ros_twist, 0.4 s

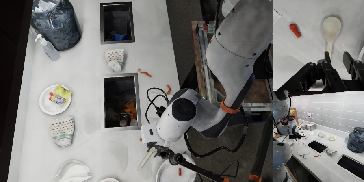R 364 443 57, 19 26 -95, -78 62 2, 30. Camera 431 499 904, 0 -36 -93, -100 0 0

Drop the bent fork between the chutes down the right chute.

twist: {linear: {x: 0.006, y: 0.007, z: -0.041}, angular: {x: 0.00, y: -0.01, z: 0.01}}
gripper: {position: 0.030}
